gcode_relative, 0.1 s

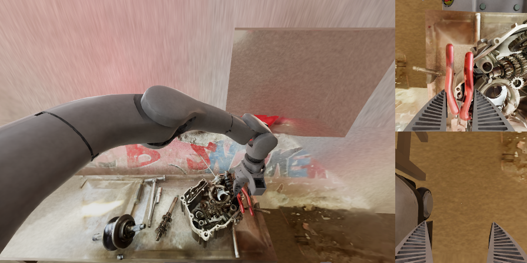R 150 -410 -121, 14 0 -99, -1 -100 0, 119. L 446 -182 124, 8 0 -100, -2 100 0, 52. Base. Camera 43 23 720, 84 0 -54, 0 -100 0

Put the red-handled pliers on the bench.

T1 G91 G1 X0.0 Y0.0 Z0.0 A0.0 B0.0 C0.0 S119.0
T2 G91 G1 X-0.8 Y0.4 Z0.0 A0.0 B0.0 C0.0 S38.6
